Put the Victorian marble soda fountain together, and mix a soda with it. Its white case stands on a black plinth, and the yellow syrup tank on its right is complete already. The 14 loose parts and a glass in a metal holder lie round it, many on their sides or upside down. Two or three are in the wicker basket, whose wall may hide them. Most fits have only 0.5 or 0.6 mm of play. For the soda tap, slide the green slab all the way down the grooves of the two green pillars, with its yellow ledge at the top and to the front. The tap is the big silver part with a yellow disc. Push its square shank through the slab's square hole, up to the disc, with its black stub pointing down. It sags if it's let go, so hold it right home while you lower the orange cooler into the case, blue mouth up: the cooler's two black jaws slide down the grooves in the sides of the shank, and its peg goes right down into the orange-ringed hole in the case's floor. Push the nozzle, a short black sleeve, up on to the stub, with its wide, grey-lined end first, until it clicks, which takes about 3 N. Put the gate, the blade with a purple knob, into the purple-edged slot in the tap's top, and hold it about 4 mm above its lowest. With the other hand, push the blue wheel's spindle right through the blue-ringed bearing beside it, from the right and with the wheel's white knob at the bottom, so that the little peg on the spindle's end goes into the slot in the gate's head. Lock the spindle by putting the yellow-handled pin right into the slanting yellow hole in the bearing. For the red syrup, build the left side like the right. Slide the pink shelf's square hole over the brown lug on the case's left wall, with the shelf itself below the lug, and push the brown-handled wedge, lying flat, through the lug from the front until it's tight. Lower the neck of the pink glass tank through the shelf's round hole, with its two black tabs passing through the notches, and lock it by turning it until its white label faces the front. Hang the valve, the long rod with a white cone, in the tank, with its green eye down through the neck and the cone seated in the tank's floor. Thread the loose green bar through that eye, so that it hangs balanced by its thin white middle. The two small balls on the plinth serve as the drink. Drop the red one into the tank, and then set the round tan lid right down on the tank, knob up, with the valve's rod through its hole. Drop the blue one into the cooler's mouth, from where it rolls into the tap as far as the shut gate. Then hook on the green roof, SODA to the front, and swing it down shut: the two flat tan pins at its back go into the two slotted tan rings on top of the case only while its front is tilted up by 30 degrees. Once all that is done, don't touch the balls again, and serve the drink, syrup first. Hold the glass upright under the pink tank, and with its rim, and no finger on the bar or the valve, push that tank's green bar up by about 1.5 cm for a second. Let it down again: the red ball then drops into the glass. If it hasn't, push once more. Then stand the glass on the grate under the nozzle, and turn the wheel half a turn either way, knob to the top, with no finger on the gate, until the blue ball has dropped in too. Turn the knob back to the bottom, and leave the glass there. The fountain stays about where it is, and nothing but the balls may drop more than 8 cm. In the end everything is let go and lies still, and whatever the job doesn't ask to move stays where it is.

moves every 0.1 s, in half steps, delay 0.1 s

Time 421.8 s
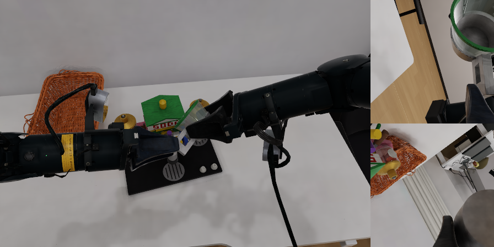C553 R502596320413548506472460413055 L495597309593527525533409475022

L517496512
L513496511506498501500
L513496513506498501500
L509496511
